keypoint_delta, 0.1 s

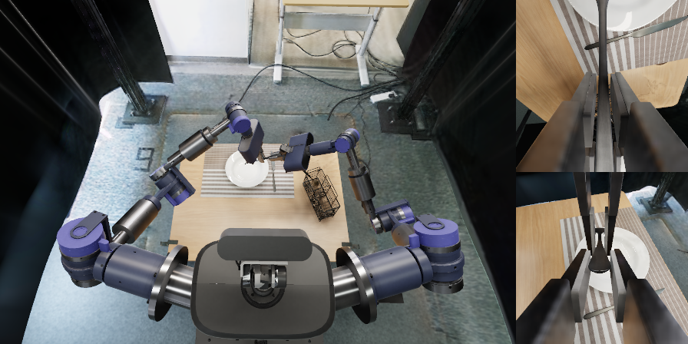R 68 1067 619, -75 63 20, 26 0 97, 15. L 24 1100 629, 33 94 -9, 27 0 96, 11. Camera 1315, 1 89 46, 100 -1 0

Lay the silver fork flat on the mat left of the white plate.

R500500499494500478507500526 L500500500499500496501500504
